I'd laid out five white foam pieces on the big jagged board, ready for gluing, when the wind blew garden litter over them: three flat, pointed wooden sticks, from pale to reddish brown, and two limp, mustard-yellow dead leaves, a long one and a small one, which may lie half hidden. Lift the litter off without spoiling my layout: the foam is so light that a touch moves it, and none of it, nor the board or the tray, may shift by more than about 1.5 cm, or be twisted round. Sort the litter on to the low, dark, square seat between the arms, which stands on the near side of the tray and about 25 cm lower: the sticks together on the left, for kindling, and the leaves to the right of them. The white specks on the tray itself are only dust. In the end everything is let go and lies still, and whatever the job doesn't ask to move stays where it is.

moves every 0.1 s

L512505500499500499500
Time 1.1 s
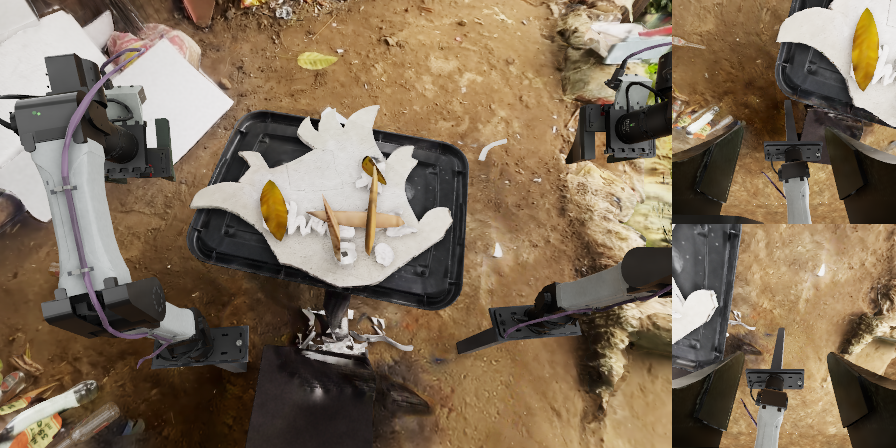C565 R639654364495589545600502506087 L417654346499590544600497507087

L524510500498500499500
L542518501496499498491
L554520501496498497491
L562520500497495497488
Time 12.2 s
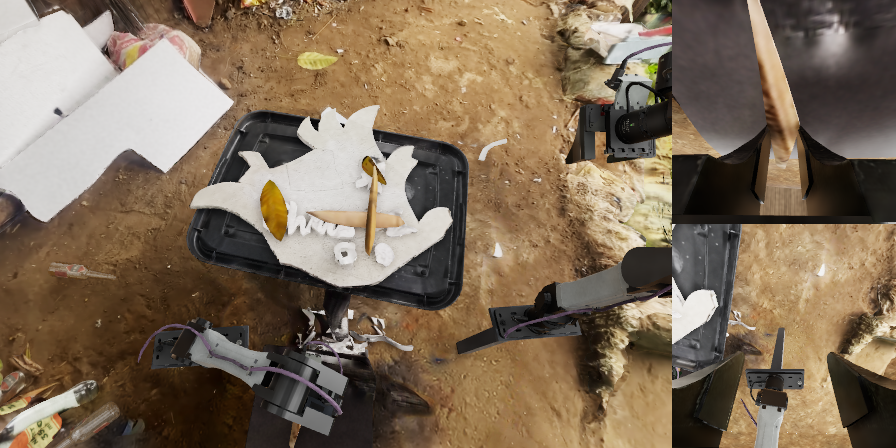C565 R639654364495589545600502506087 L488787242500600493599499483027

L514517495499496494500
L510512496499497496500
L507509497500497497500
L505507499500497498500
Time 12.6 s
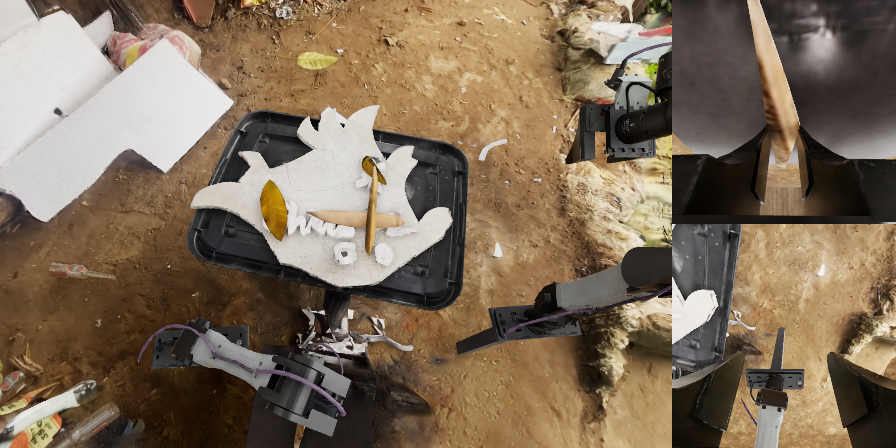C565 R639654364495589545600502506087 L490790241504600491599495484027

L503506499
L502505500
L502505500
L501505500
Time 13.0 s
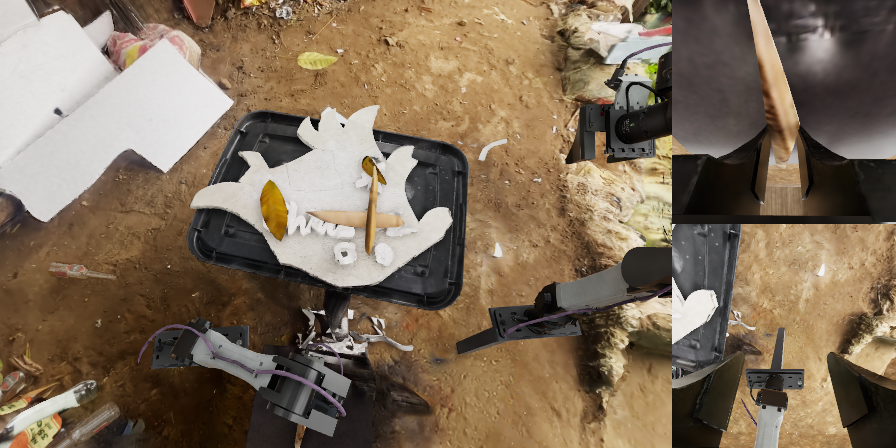C565 R639654364495589545600502506087 L491790241504600491599495485027

L501505500
L501503500
hold
hold
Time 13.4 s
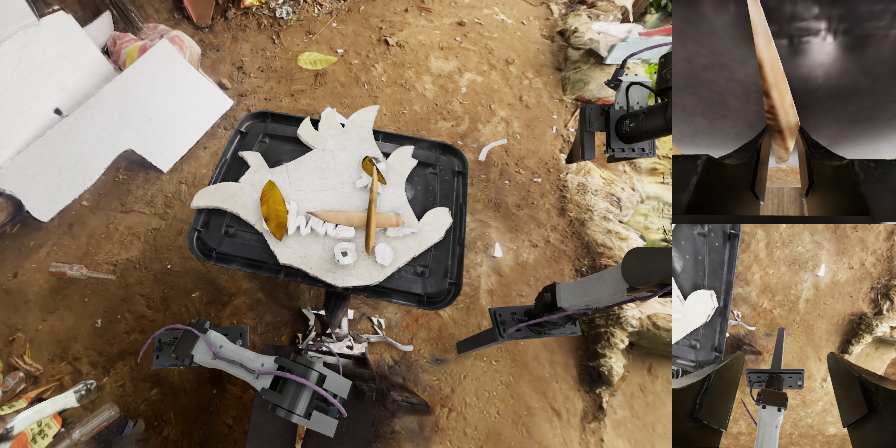C565 R639654364495589545600502506087 L491791241504599491599494487027

hold
hold
hold
L499500500501501500514
L499499500501501500511
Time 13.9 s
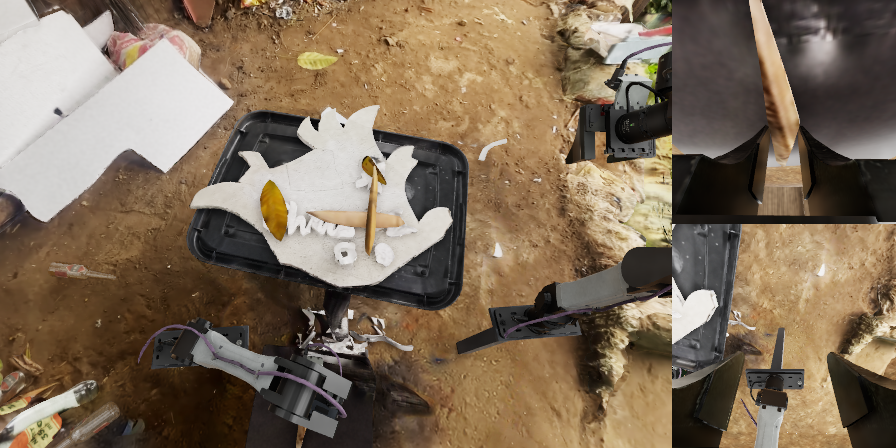C565 R639654364495589545600502506087 L491791241504599491599494486034

L499498501501501500507
L500496502
L500488502500500498500
L500480502
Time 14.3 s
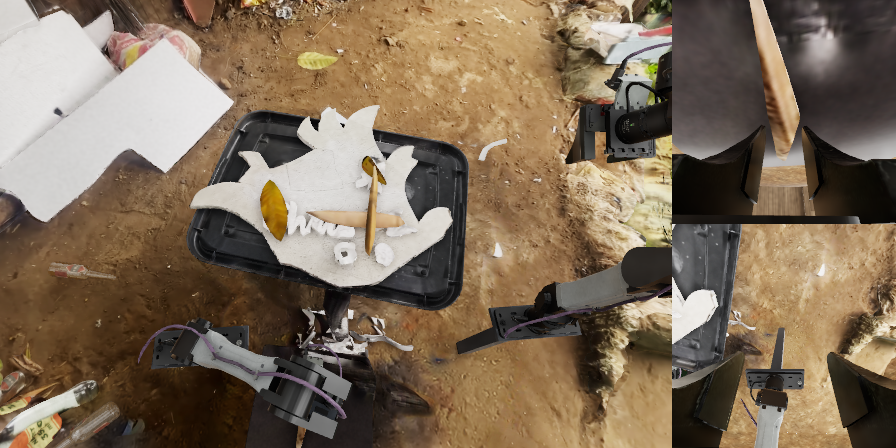C565 R639654364495589545600502506087 L490791241504599491599494486038

L503462502499500497500
L508446501499500496500
L512430507499500497500
L509423515
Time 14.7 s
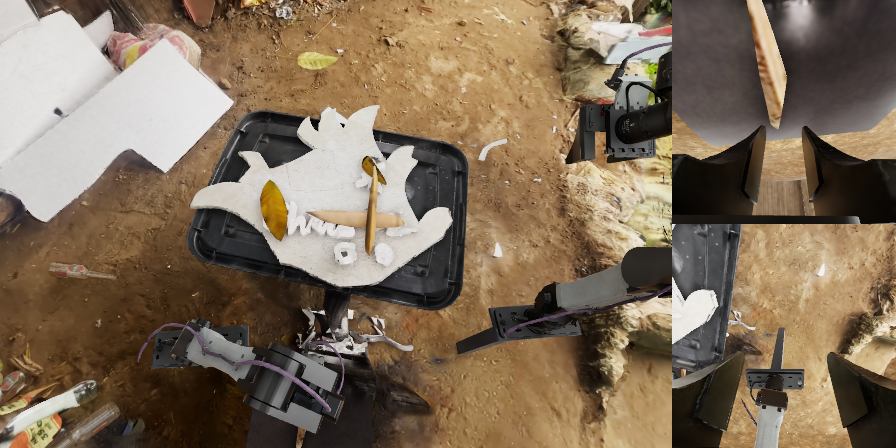C565 R639654364495589545600502506087 L493775240510599488598488487038

L502422527502500503500
L496424534503501506500
L489426537503502508500
L484428537503503509500
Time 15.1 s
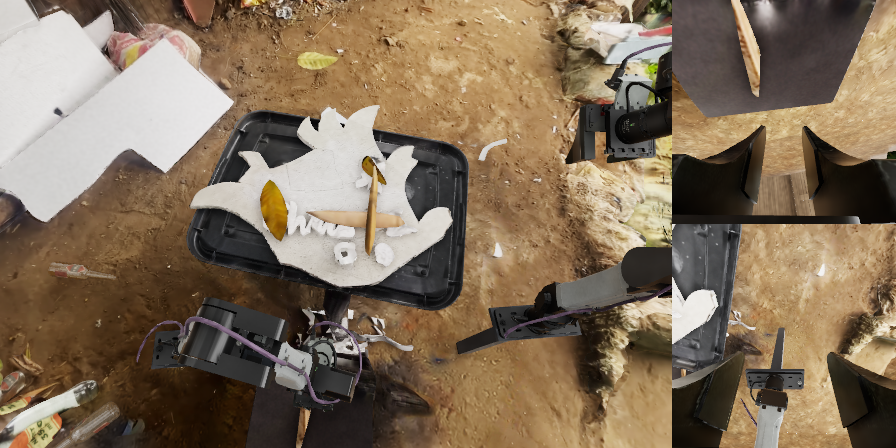C565 R639654364495589545600502506087 L500751249515598489598484491038

L485427536503504509500
L490424535502504508500
L492426539502504508500
L491428543503504508500
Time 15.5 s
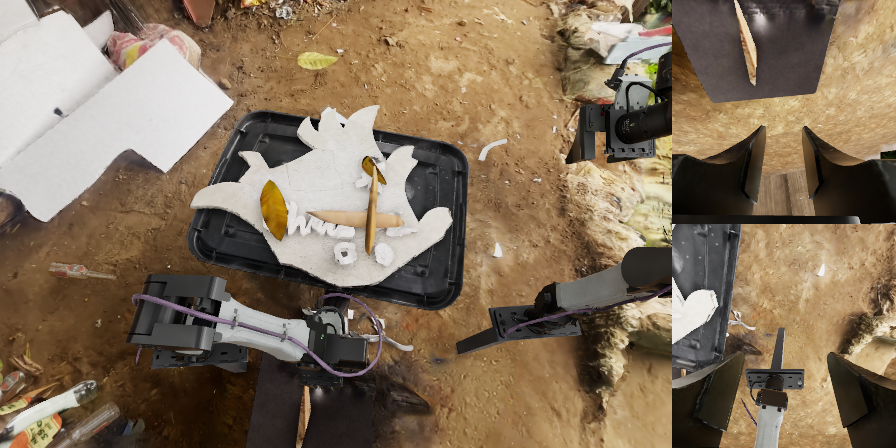C565 R639654364495589545600502506087 L504728260515599492599485492038

L490434549504504508500
L491438553505505508500
L494445560507505507500
L497451565509505506500
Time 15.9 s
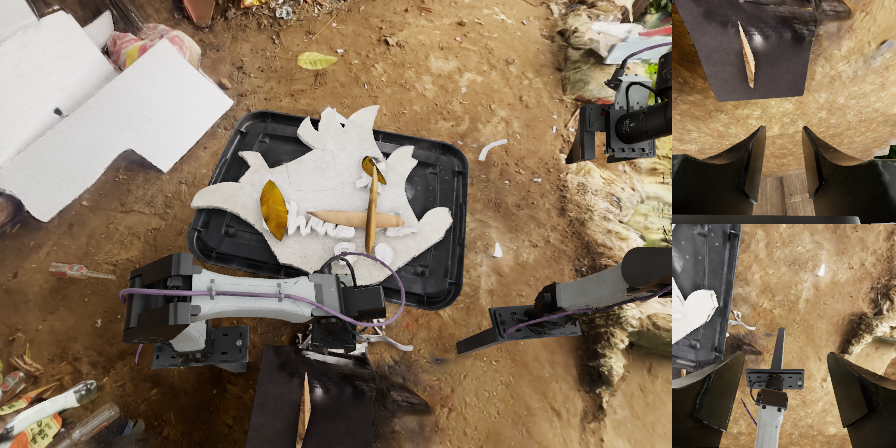C565 R639654364495589545600502506087 L510709278515599497599485494038

L498464570511505506500
L500476572512505508500
L501488575513505508500
L505492576513505507500
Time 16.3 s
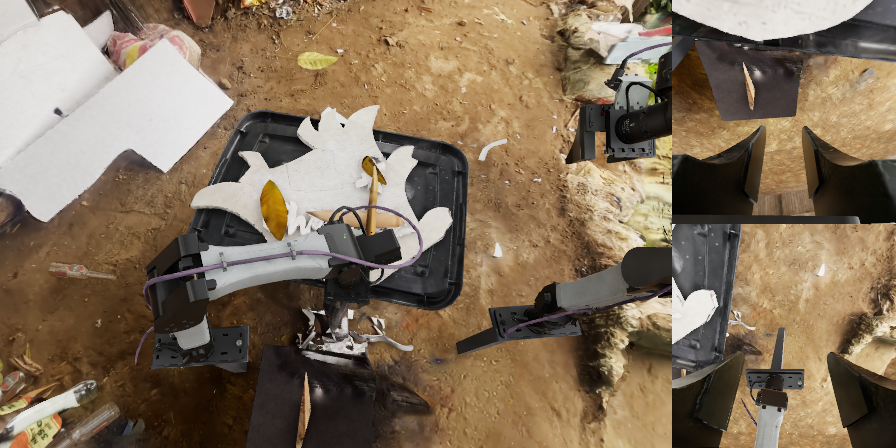C565 R639654364495589545600502506087 L516702301514599508599487494038

L507496578514504505500
L510497579515504504500
L511498579515504504500
L514497581516504503500
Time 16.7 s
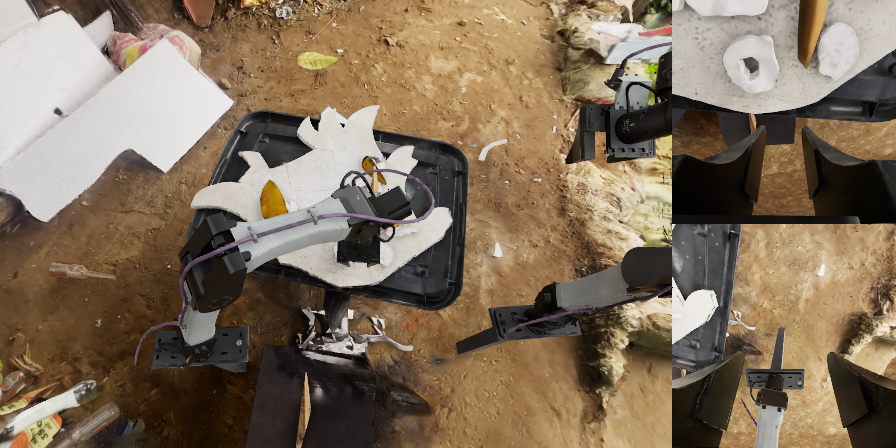C565 R639654364495589545600502506087 L522702325512597521599489493038

L516497583516503503500
L516497584517502502500
L516498584517502502500
L514499583516502503500
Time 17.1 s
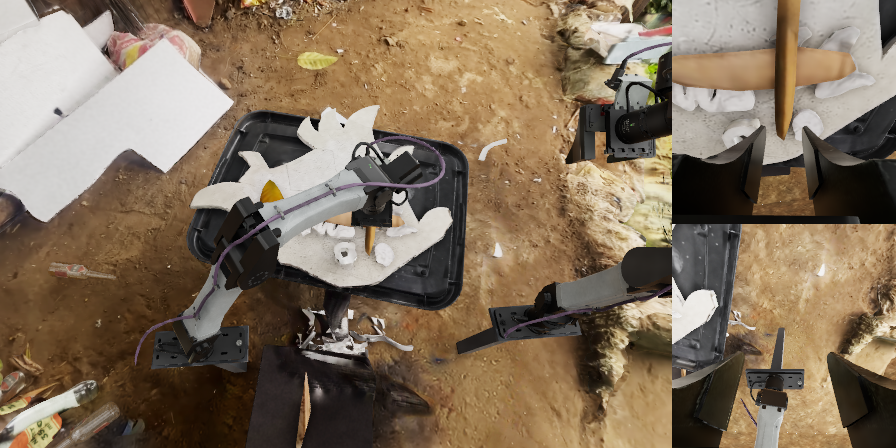C565 R639654364495589545600502506087 L531703350513593535599490492038

L511503572514502504500
L505509560511501506500
L496513537506502508500
L492513523503502509500
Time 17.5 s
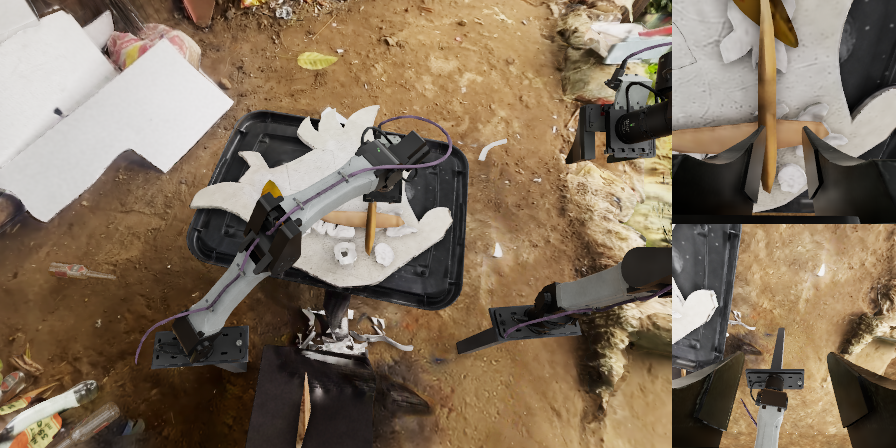C565 R639654364495589545600502506087 L537707367513589544599490491038

L487510511501501508500
L487505508501501507500
L487501507501501505500
L488500507501501505500
